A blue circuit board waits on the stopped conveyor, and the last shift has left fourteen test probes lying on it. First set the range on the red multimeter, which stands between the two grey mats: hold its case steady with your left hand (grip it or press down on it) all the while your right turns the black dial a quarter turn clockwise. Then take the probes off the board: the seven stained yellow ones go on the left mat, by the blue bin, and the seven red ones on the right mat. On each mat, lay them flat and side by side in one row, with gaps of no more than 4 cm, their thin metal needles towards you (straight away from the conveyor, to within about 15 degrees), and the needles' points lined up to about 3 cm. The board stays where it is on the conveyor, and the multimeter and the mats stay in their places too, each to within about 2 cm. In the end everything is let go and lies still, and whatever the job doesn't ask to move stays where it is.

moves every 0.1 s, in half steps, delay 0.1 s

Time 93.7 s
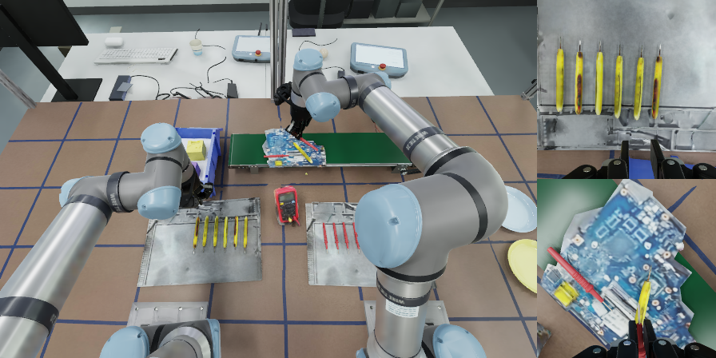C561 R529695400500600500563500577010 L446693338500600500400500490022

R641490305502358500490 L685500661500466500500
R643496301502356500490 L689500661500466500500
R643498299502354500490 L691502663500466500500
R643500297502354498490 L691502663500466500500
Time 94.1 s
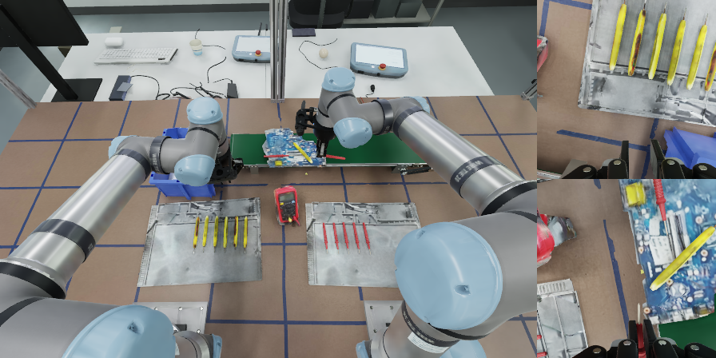C561 R546694377500600500511500599010 L467693357500600500403500476022

R643500297502352498490 L691502663500466500500
R645520297502352498490 L691502661500466500500
R645538297502352498490 L691500661500466500500
R647576295500350498490 L691500661500466500500
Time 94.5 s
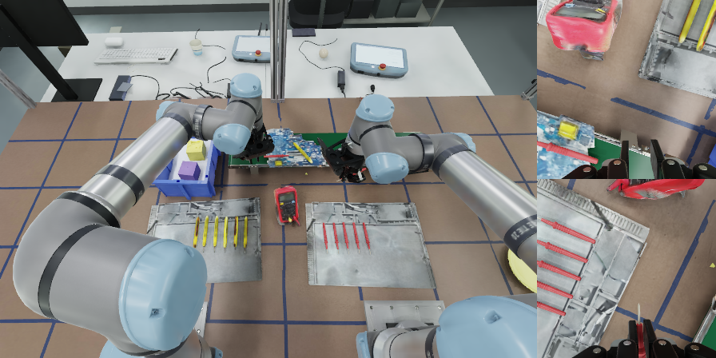C561 R563694354500600501452499588010 L490693377500600500407500463022

R649610291500348498490 L689500659500466500500
R645634295500350498490 L673500647500468500500
R641650299500352498490 L659502633500472500500
R621640325502376498490 L622502601500478500500
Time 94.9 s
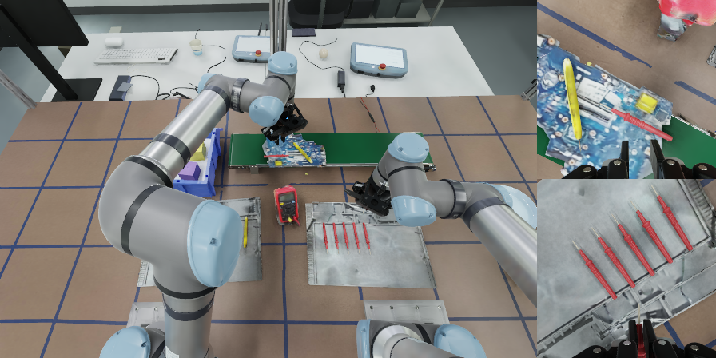C561 R580703332500600501413500549010 L512693397500600500413500450022

R601626350502398498490 L590502574500486500500
R573596388502428500490 L556502546500492500500
R546564426500456500490 L534500526
R524536458500476500490 L518500514
